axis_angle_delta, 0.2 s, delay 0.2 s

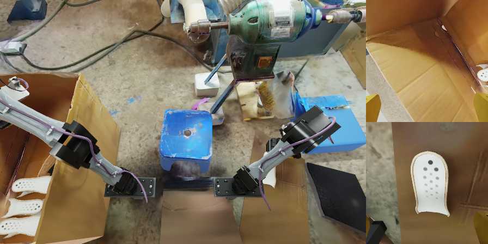R 178 -459 153, 1 18 -98, -19 -97 -18, 93. L 184 611 554, 36 52 -77, -52 -58 -63, 82. Camera -182 5 1137, 47 0 -88, 0 -100 0

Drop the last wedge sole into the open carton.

right position: 0.0 0.0 0.0; rotation: 0.77 0.59 0.25 0.1; gripper: 9.3
left position: 0.1 -1.0 0.5; rotation: -0.87 -0.33 0.36 1.7; gripper: 8.3
